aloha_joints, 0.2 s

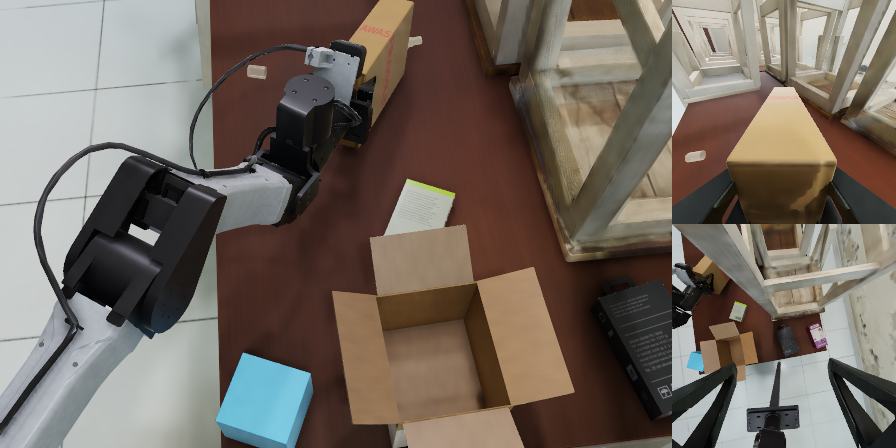R joints -14 78 99 -84 -6 -12, 278 -360 496, 48 0 -88, -1 -100 0, 98. L joints -28 173 125 37 -6 -3, 650 -10 137, 91 -36 -21, -36 -93 3, 45. Camera 0 -4 850, 51 2 -86, 1 -100 -1
[-0.489, 3.028, 2.176, 0.643, -0.105, -0.054, 0.46, -0.238, 1.356, 1.735, -1.463, -0.106, -0.204, 1.00]

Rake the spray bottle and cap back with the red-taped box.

[-0.480, 3.079, 2.259, 0.765, -0.119, -0.040, 0.00, -0.238, 1.356, 1.735, -1.463, -0.106, -0.204, 1.00]
